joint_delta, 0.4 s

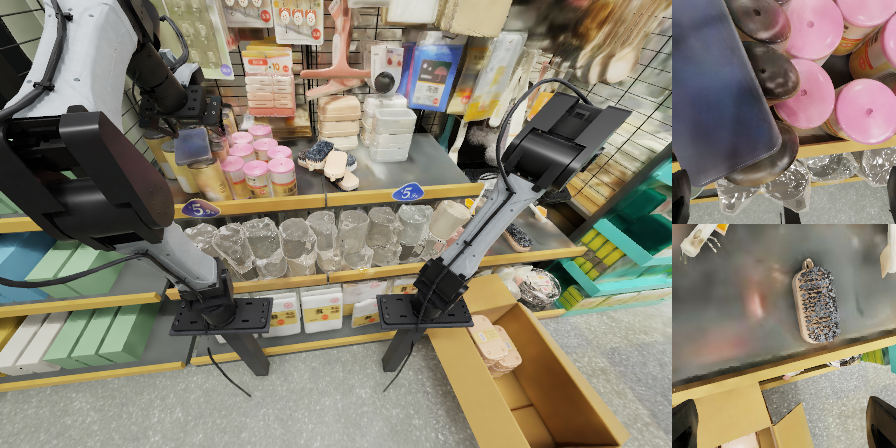R joints -55 114 87 -39 -7 -53, 284 -609 -4, 33 -27 -91, -7 -96 26, 84. L joints 12 76 97 -84 7 10, 271 268 220, 47 -2 -88, 0 -100 2, 98. Camera -246 -2 469, 69 -4 -72, -4 -100 2

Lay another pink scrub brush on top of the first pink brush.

R627248357406598736501
